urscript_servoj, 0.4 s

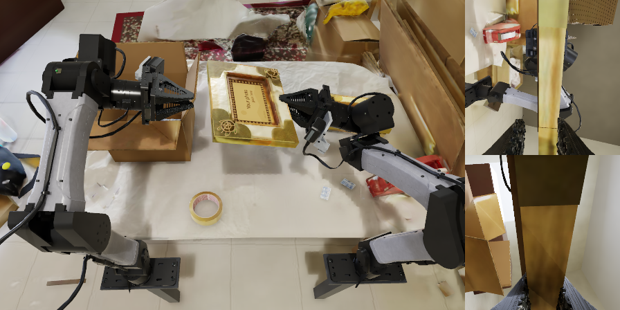R joints 17 78 47 60 -62 -60, 282 -66 375, 14 97 22, 5 -22 97, 19. L joints -2 84 104 -81 75 -32, 254 139 418, 8 -97 -24, 6 -23 97, 24. Camera -162 49 844, 55 0 -84, -2 -100 -1
servoj([0.3038, 1.3655, 0.8165, 1.0474, -1.0899, -1.0439]) # right
rq_move(204) # right
servoj([-0.0395, 1.4665, 1.8117, -1.4126, 1.3063, -0.5564]) # left
rq_move(190) # left

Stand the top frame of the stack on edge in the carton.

servoj([0.3041, 1.3655, 0.8165, 1.0466, -1.0887, -1.0438]) # right
rq_move(255) # right
servoj([-0.0407, 1.4555, 1.8155, -1.3947, 1.3072, -0.5639]) # left
rq_move(191) # left
